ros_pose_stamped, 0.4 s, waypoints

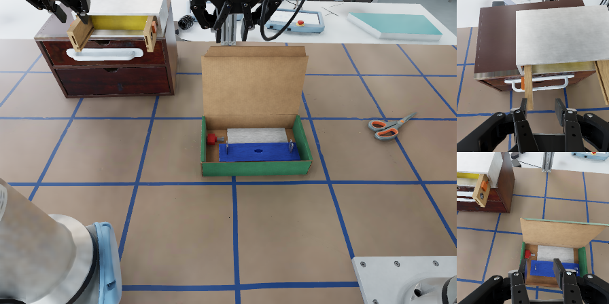R 402 12 341, 47 4 -88, 12 -99 2, 42. L 567 363 294, 49 -1 -87, -5 -100 -2, 46. Camera -78 32 577, 65 -3 -76, -2 -100 2
right_pose: {position: {x: 0.4020, y: 0.0122, z: 0.3412}, orientation: {x: -0.968, y: -0.061, z: -0.241, w: 0.006}}
right_gripper: {position: 0.0419}
left_pose: {position: {x: 0.5673, y: 0.3633, z: 0.2941}, orientation: {x: -0.967, y: 0.028, z: -0.253, w: 0.003}}
left_gripper: {position: 0.0457}

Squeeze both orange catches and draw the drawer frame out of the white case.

right_pose: {position: {x: 0.4965, y: 0.1363, z: 0.3437}, orientation: {x: -0.966, y: -0.012, z: -0.258, w: 0.003}}
left_pose: {position: {x: 0.5875, y: 0.3800, z: 0.2971}, orientation: {x: -0.966, y: -0.010, z: -0.258, w: 0.003}}
left_gripper: {position: 0.0462}
